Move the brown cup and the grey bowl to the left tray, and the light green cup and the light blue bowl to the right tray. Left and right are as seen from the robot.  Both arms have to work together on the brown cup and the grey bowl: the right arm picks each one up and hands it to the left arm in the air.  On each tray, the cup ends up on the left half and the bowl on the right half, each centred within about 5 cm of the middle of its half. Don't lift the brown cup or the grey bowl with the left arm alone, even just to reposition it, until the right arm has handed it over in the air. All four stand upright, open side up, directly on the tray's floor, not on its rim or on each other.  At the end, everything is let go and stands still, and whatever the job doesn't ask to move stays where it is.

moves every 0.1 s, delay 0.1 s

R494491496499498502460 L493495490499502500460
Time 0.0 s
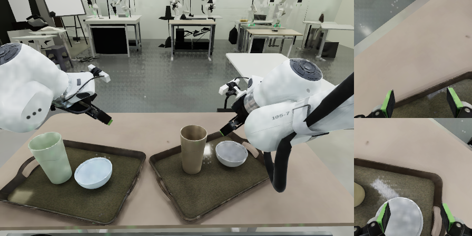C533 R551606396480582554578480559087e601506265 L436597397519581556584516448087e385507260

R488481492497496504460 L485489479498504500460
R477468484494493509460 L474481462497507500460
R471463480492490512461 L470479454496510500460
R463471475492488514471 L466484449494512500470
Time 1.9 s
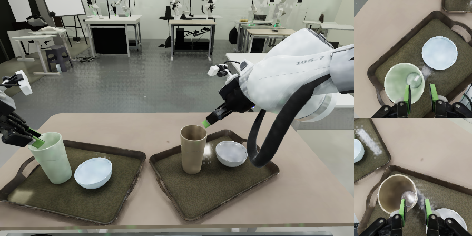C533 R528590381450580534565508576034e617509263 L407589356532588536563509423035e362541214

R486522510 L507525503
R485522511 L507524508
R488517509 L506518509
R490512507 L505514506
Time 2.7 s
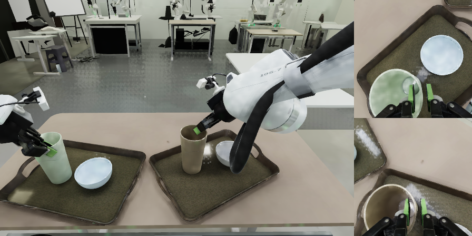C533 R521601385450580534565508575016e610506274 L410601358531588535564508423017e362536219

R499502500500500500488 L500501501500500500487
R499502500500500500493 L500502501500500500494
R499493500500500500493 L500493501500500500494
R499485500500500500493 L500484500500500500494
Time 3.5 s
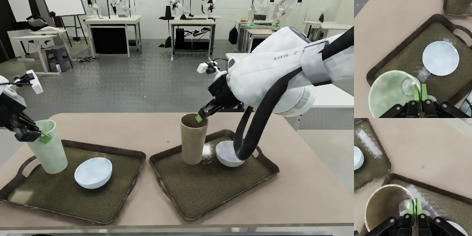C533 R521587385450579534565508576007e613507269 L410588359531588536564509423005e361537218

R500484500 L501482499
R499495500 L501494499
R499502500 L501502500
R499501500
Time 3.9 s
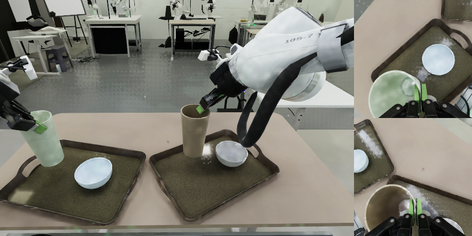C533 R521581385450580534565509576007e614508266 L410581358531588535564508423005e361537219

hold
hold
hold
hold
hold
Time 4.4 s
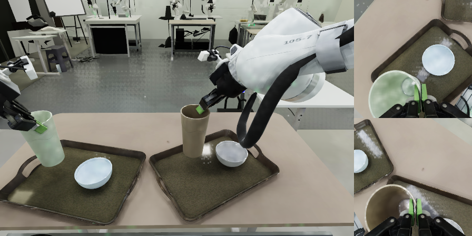C533 R521581385450580534565508575007e614508266 L410581358531588535564508423005e361536219

hold
hold
R509499487500496500493 L516500499
R519499474500493500493 L532500499500501500494
R532497457499487501493 L551500499500504500494
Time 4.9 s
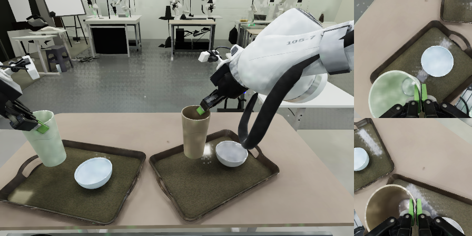C533 R523581382449580533563508578007e617509263 L414581358531588535563508423005e361535220

R536497451500482501493 L558500499500507500494
R537498449499480501493 L563499498500509500494
R536498449499479501493 L563499498500509500494
R535498451499481500493 L562498499500510499494
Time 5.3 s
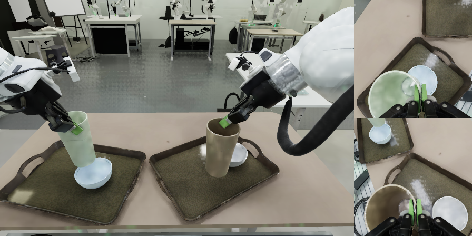C533 R537580362442579518541509591007e634520248 L438581357535588532554509416005e359527231

R536498453500483500493 L561498498500511499494
R528499464500488500493 L562498498500512500494
R520500473500492501493 L562499498500512500494
R508500489500496500493 L562499499500512500494
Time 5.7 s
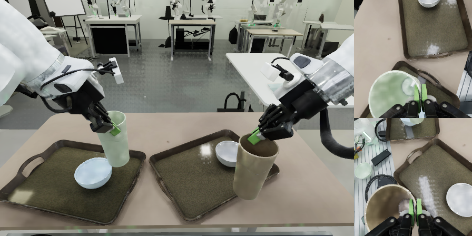C533 R550579345439579506521509597007e644535235 L465581356540588526539509408005e362516247

R502501496 L561499499500512499494
L562500498500511499494
L562502498500511500494
L561509498500510500494
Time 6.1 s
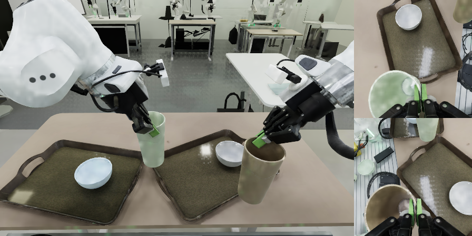C533 R551580343439579504519509598007e645537233 L491582355544588518522509403005e375508264

L560512499499509500494
L550524499500508499494
L540531500500507499494
L520530500500503499494
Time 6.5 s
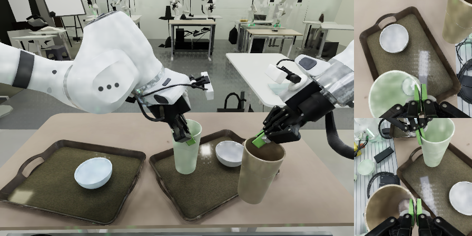C533 R551580343439579504518509598007e645537233 L514590354546588512509509401005e391505277

L507523500
L499513500
L499511499
L501505500
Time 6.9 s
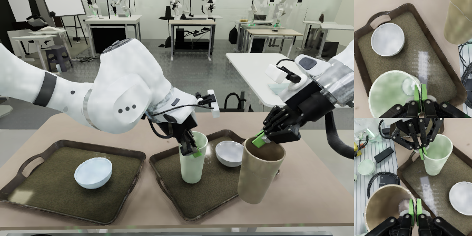C533 R551580343439579504518509598007e645537233 L517600354546588511508509401005e398505281

L501501499
Re496498497 L500498499500501500529
Re495498497 L500498499500501500529
L499498499500500500528
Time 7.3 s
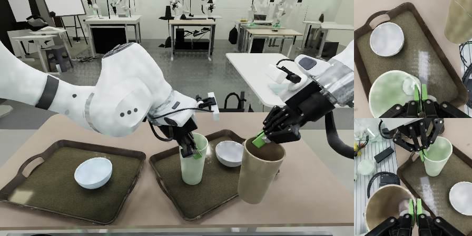C533 R551580343439579504518509598007e645537234 L517601354546588511507509401006e398505282

L499499499500500500518
L499499499500500500509
hold
hold
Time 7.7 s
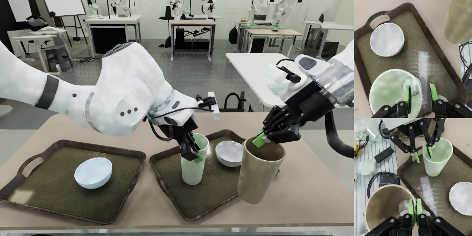C533 R551580343439579504518509598007e644536233 L517601354546588511507509401034e398505282

hold
hold
hold
hold
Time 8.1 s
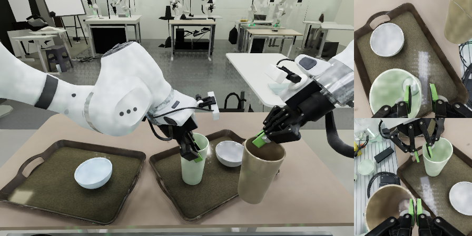C533 R551580343439579504518509598007e644536233 L517600354547588511507509401034e397505281

hold
L494489498
L489477497
L483462489500503498500
L482457483499507497500
R486500501 L489461466499511494500
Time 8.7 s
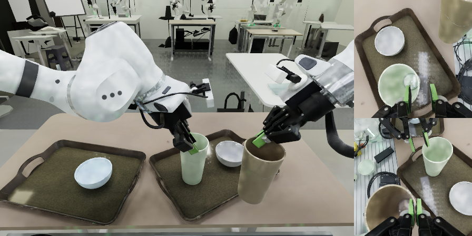C533 R551580343439579504518509598007e644536233 L512589351548587510504509401034e389505277

R473500501 L497467455499513493500
R454500501 L502473450499512493500
R447499501 L501473454499511493500
R446498501 L501477464499508495500
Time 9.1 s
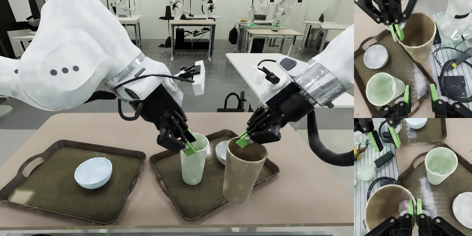C533 R538580343439579504518509598007e643530239 L511575333557582500488508401034e375507270

R450499502 L501484471499505497500
R463498502500501500493 L501494487
R472498501 L501498496
R488498500
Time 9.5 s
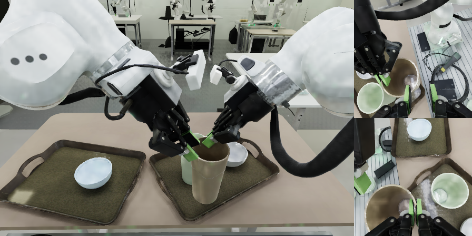C533 R520580344440580504519509598007e638521251 L511569323560580495482508402034e368508268

R496499500
hold
hold
hold
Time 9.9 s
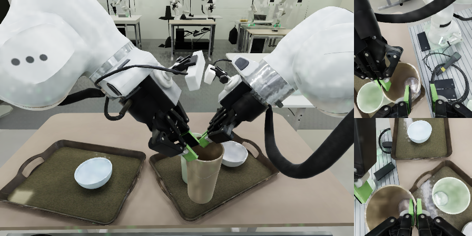C533 R518580344440580504519509598007e636519252 L511569324560580495482508402034e368508268

hold
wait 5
L506507500
L511515500
L516522500501500499500
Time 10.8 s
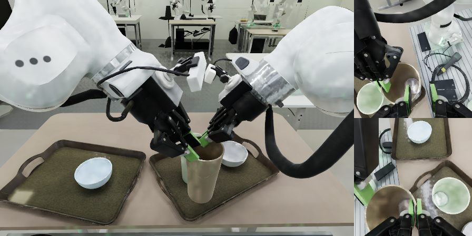C533 R518580344439579505519509598007e637520252 L512571324560580495482508402034e370508269

L516523500
L511517499
L508512500
L504504500500501500465
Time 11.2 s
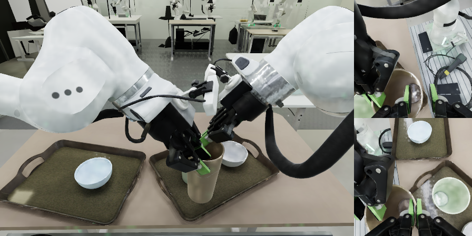C533 R518580344439579504519509598007e637520252 L518579324560580496482509402034e376506272

L502502499500501500465
L501500499499500500468
L500500499499500500478
L500501500500500500488
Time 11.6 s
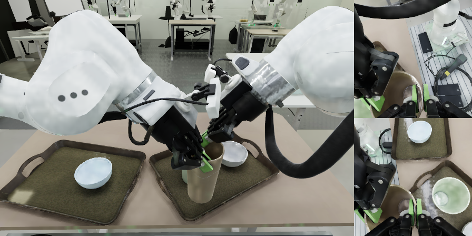C533 R518580344439579504519509598007e637520252 L519580324560580496481509402010e377506273

L500500501500500499492
R500499500500500500524 L500500501500500499492
R500499500500500500524 L500500501500500500492
R505493499500500500523
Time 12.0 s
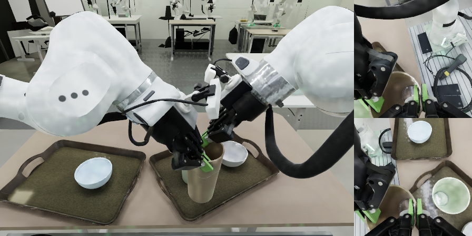C533 R518580344439579505519509598012e637520252 L519580324561579495481509402007e378506273

R510488499500500500514
R519477499
R523473499
R521473498
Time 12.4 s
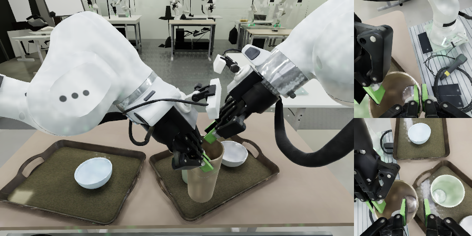C533 R523573343439579505519509598031e639523249 L519580324560580496481509402007e378506273

R518478498
R509490500
R503498501
R499503501
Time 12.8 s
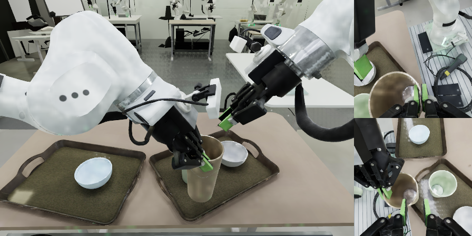C533 R529565343439579504519509598031e641526245 L519580324560580496481509402007e378506273

R498501501
hold
hold
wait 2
R506505510 L484500504
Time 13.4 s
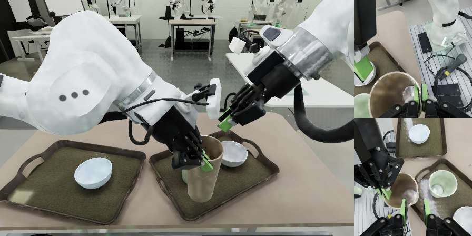C533 R528566343439579505519509598031e641525245 L519580324560580496481509402007e376506273

R512511519500501499500 L469500509500499500493
R522519532498503499500 L448500515500496499493
R526521538498504499500 L441501517500495500493
R529523543498504499500 L438502518500494500493
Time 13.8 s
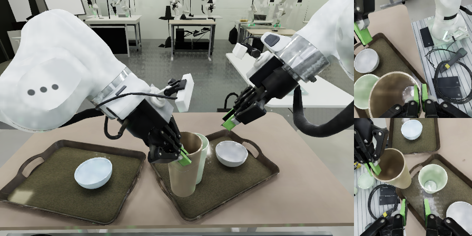C533 R534571352440580505522510597031e638523248 L504580329561579498485509402007e367509268

R529524544497504499500 L439501518500493500493
R529525544496505499500 L439501518501492500493
R530525545497505499500 L438502518501492501493
R528526542497505499500 L438500519500492501493
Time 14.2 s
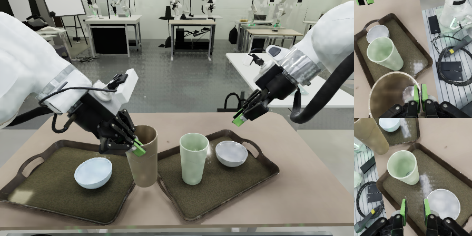C533 R545580368442581506529514595031e633517256 L482580336561579503494509401007e352517256

R526529541497505499500 L439500518500491500493
R523534538497505500500 L439501518500491500493
R522538536497505500500 L439502518500491500493
R517544527497504500500 L439501519500492500493
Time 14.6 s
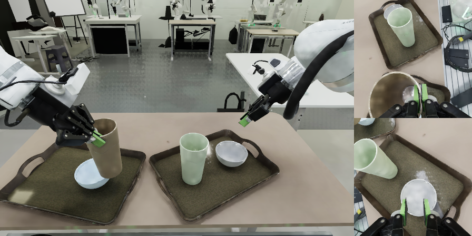C533 R557593385444582507537517591031e626511269 L456580344560579512508508401007e346529239

R513547522498503500500 L439500519501492500493
R505540512499502500500 L439501518500492501493
R503531507 L439501518500492501493
R500514501 L440504519500493500493
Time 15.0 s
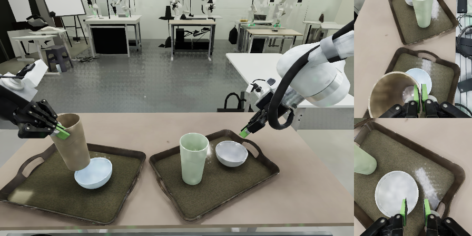C533 R563613394445583507542520589031e616508283 L427581353557579520523508403007e349536227

R501504501 L441509519500494500493
R500498500 L452526515500495500493
L463538513500495501493
L483539507501497500493
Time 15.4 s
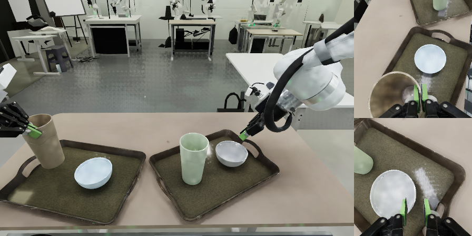C533 R564615395445583507542520589031e615508285 L404588360555579525532507405007e353536224

L494532504
L501519501
L499514502
L499505502
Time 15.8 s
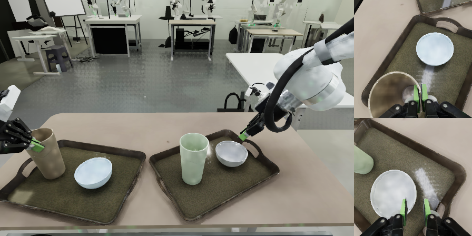C533 R564615395445583507542520589031e615508285 L402600360555579526533508406007e354535225

L499502502
L499500501500500500528
L499500501500500500528
L499499501500500500527
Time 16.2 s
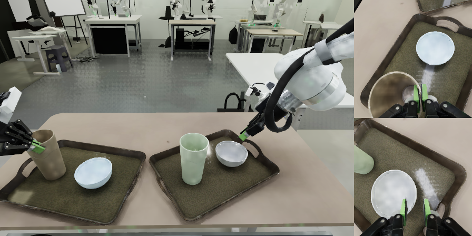C533 R564615395445583507542520589031e615508285 L402601361555579526533508406012e354534225

L499499501500500500518
L500500501500500501509
hold
hold
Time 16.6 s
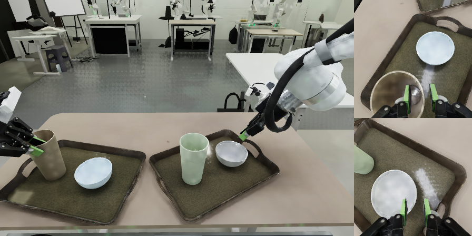C533 R564615395445583507542520589031e615508285 L402601361555579526533508406035e354534225

hold
hold
hold
hold
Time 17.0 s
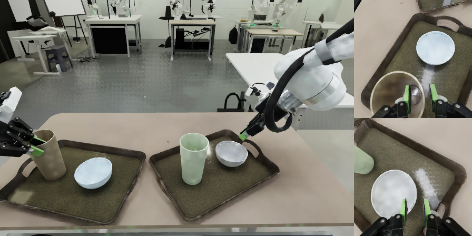C533 R564615395445583507542520589031e615508285 L402601361555580526533508406035e354534225

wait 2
R494508500499501500500 L492488496
R489516500 L485476493
R486523502 L488459484501504501500
R486524504499501500500 L497452478502509503500
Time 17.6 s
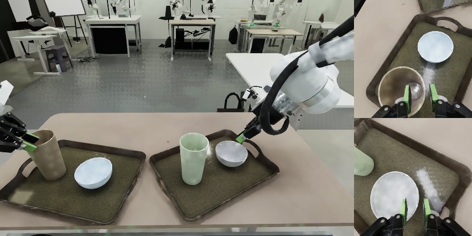C533 R561619394444583506542522588031e612508287 L398594359554580526532509406035e355536222

R489518503 L521453476503513506500
R492514503 L537458477503514507500
R495506502501500499468 L550464476503516507500
R499503502501500499468 L546465476503516507500
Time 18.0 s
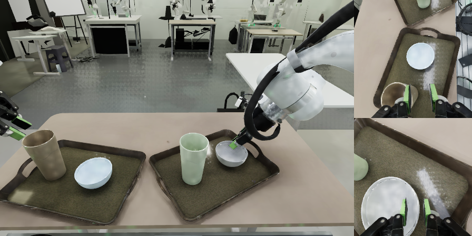C533 R556626395444583506543522588029e605507292 L408575349552583520512516402035e353541220

R501501501500500500471 L548473473503516507500
R500502500500500500482 L552482471503516507500
R500502501500500500492 L554495471502514506500
R500502501500500499493 L552500473502512505500
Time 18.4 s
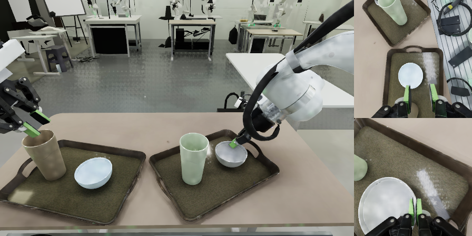C533 R556626395444582506543522588007e604507293 L426566339547587513489521403035e347540225

R500493501500500499493 L542503479502508504500
R500485501500500499493 L533504484502505502500
R500468501 L514501493
R502459500 L503500498
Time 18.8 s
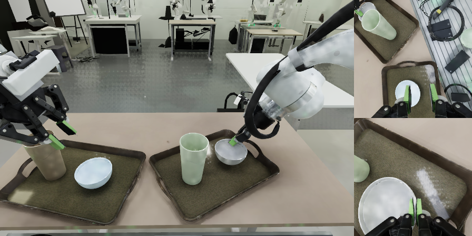C533 R555624395444583507543522588007e606507291 L445567330543590509474522406035e345536230

R502459499 L498499501
R501466499
R500485500
R500496500
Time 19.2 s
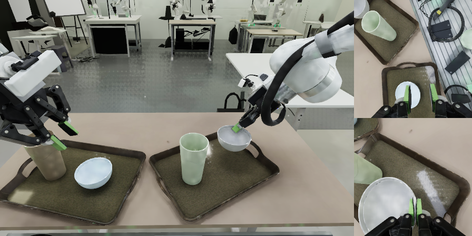C533 R556607395444582507542522588007e616508283 L446567329543590509474522406035e345536230

R502503500
R501501501
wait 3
R492489498
R484477494
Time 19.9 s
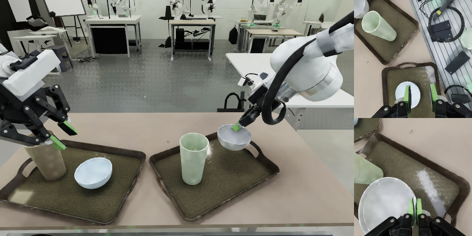C533 R555606395444583507543522588007e617508282 L446567329543590509474522406035e345536230

R473462489500498500493
R472457486
R467457485499498499493
R464460484
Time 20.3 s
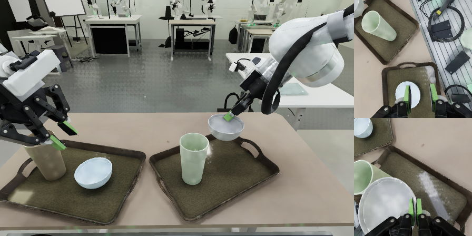C533 R544591391444582505540522589007e619508278 L445567329543590509474522406035e345536230

R459466483499498499493
R456471481500497500493
R452481479
R449487479500498500493
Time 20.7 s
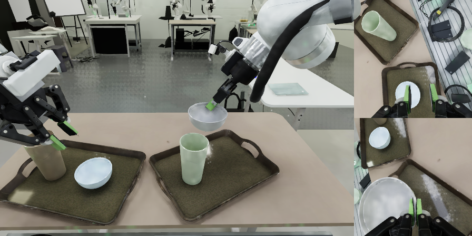C533 R526577383444583503537522590007e618508277 L445567329543590509474522406035e345536230

R447495480500497500493
R446499481
R447502482500498500493
R447502480500497500493
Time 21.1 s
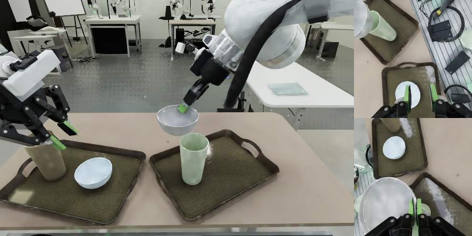C533 R506575375444583501534522592007e613507279 L445567329543590509474522406035e345536230

R447504481
R447505481500498500493
R447508480
R447508480500498500493
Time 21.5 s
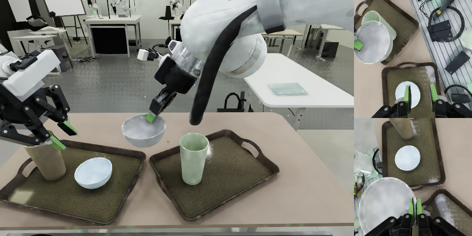C533 R481578365445583498529522593007e601506283 L445567329543590509474522406035e345536230

R449509482
R451509483500499500493
R463506488
R473504490
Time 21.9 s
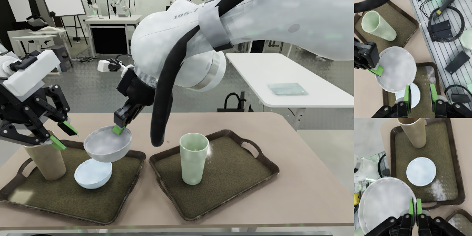C533 R460582357445583497527521594007e589506286 L445567329543590509474522406035e345536230

R489501497
R496500499
hold
hold
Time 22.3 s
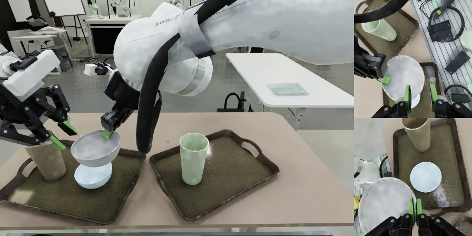C533 R456583355445583497527521594007e585507287 L445567329543590509474522406035e345536230

hold
L502512500
L505523500
L509532500
L512531501499500500500
L511524501
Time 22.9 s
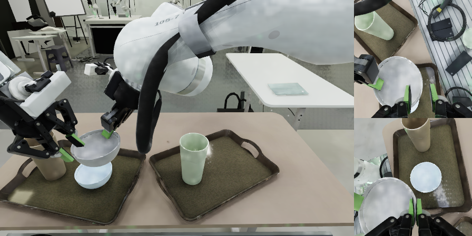C533 R456582355445583497527521594007e585507287 L447575329543590509474522406035e344537230

L510518502
L506508501500500500465
L503503500500500500465
L501499501500500500467
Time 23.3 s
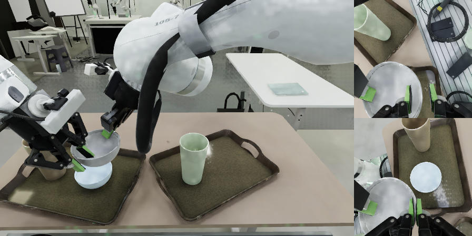C533 R455582355445583497527521594007e585507287 L451583329543590509474521406027e345535232

L501500500500500500478
L501500500500500500488
L501500500500500500493
R501500500500499500524 L501500501500500500493
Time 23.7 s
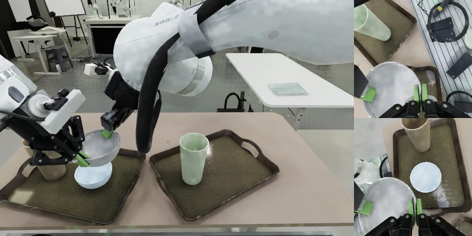C533 R455582355445583497527521594007e585507287 L451583329543590509474521406006e345535232

R501499500500499500524 L501500501500500500493
R505493500500499500523
R510487501500500500514
R518476501500500500505
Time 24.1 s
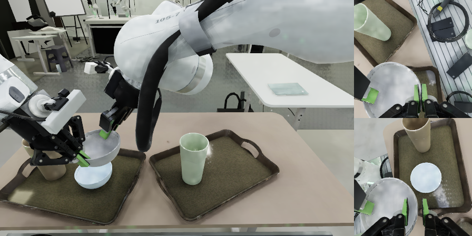C533 R456581355444583497527521594028e586507286 L451583330543590509474522406006e345535232

R523471500
R522473499
R519478500
R510490500
